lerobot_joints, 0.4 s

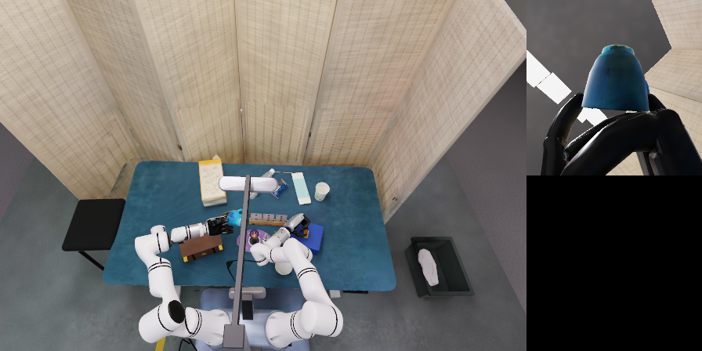R joints 86 -115 17 -55 29 96 -104, 437 -267 93, -16 -47 -87, 96 -30 -1, 25, tips -22 102 112, -42 123 138, -43 79 93, -54 79 74, -68 84 61. L joints -69 -89 36 -51 91 86 -172, 413 77 289, 26 -53 81, 49 -65 -58, 60, tips 35 83 128, 53 137 138, 49 78 87, 63 78 74, 72 83 55. Camera -123 -33 1402, 56 -2 -83, 0 -100 2
{"right_j1.pos": 86.0, "right_j2.pos": -114.6, "right_j3.pos": 17.4, "right_j4.pos": -54.9, "right_j5.pos": 29.3, "right_j6.pos": 96.3, "right_j7.pos": -104.4, "right_grip.pos": 25, "right_thumb_x.pos": -22.0, "right_thumb_y.pos": 102.4, "right_thumb_z.pos": 112.1, "right_index_x.pos": -41.5, "right_index_y.pos": 123.3, "right_index_z.pos": 137.5, "right_middle_x.pos": -42.9, "right_middle_y.pos": 79.4, "right_middle_z.pos": 92.6, "right_ring_x.pos": -54.4, "right_ring_y.pos": 79.1, "right_ring_z.pos": 74.4, "right_little_x.pos": -68.3, "right_little_y.pos": 84.1, "right_little_z.pos": 61.3, "left_j1.pos": -69.3, "left_j2.pos": -88.5, "left_j3.pos": 36.5, "left_j4.pos": -51.0, "left_j5.pos": 91.2, "left_j6.pos": 86.4, "left_j7.pos": -172.3, "left_grip.pos": 60, "left_thumb_x.pos": 35.4, "left_thumb_y.pos": 83.2, "left_thumb_z.pos": 127.9, "left_index_x.pos": 53.0, "left_index_y.pos": 137.4, "left_index_z.pos": 138.0, "left_middle_x.pos": 49.4, "left_middle_y.pos": 78.0, "left_middle_z.pos": 86.6, "left_ring_x.pos": 63.1, "left_ring_y.pos": 78.0, "left_ring_z.pos": 73.7, "left_little_x.pos": 72.1, "left_little_y.pos": 83.5, "left_little_z.pos": 54.6}

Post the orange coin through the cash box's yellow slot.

{"right_j1.pos": 85.8, "right_j2.pos": -117.1, "right_j3.pos": 17.2, "right_j4.pos": -50.2, "right_j5.pos": 28.8, "right_j6.pos": 94.4, "right_j7.pos": -104.8, "right_grip.pos": 13, "right_thumb_x.pos": -22.3, "right_thumb_y.pos": 102.1, "right_thumb_z.pos": 112.8, "right_index_x.pos": -41.5, "right_index_y.pos": 123.1, "right_index_z.pos": 137.5, "right_middle_x.pos": -42.8, "right_middle_y.pos": 79.4, "right_middle_z.pos": 92.5, "right_ring_x.pos": -54.3, "right_ring_y.pos": 79.1, "right_ring_z.pos": 74.3, "right_little_x.pos": -68.3, "right_little_y.pos": 84.1, "right_little_z.pos": 61.3, "left_j1.pos": -69.3, "left_j2.pos": -88.5, "left_j3.pos": 36.5, "left_j4.pos": -51.0, "left_j5.pos": 91.2, "left_j6.pos": 86.4, "left_j7.pos": -172.3, "left_grip.pos": 49, "left_thumb_x.pos": 35.5, "left_thumb_y.pos": 82.8, "left_thumb_z.pos": 128.1, "left_index_x.pos": 53.0, "left_index_y.pos": 137.3, "left_index_z.pos": 138.0, "left_middle_x.pos": 49.4, "left_middle_y.pos": 78.0, "left_middle_z.pos": 86.6, "left_ring_x.pos": 63.1, "left_ring_y.pos": 78.0, "left_ring_z.pos": 73.6, "left_little_x.pos": 72.1, "left_little_y.pos": 83.5, "left_little_z.pos": 54.6}
